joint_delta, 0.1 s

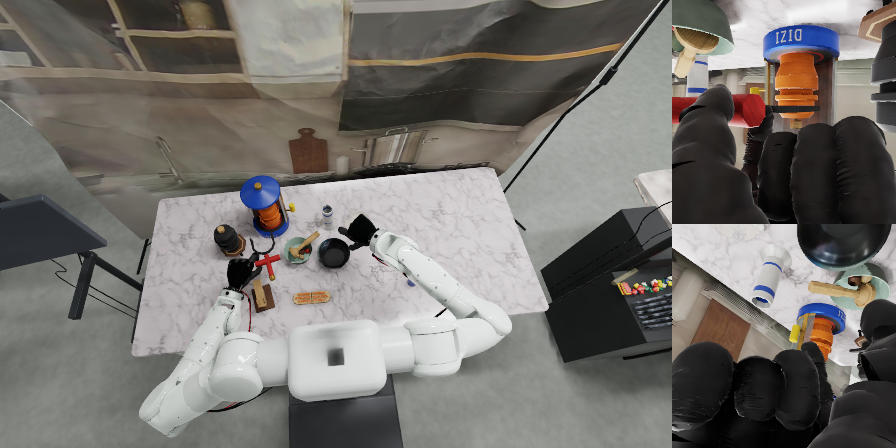R joints -74 -40 60 -125 -52 -3 32, 424 -79 250, -1 43 -90, -93 -34 -15, 44, tips -9 -132 204, -13 -176 193, -12 -132 120, 20 -127 119, 24 -145 107. L joints 117 -36 -79 -102 46 1 33, 414 262 139, 42 -71 -56, 90 26 35, 20, tips -9 141 207, -4 164 191, -15 134 118, 3 130 109, 11 131 104. Camera -125 -11 1367, 48 -2 -88, -9 -100 -3

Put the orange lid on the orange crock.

R500500500500500500500503t500500500i500500500 L656556414490475472591480t499500500
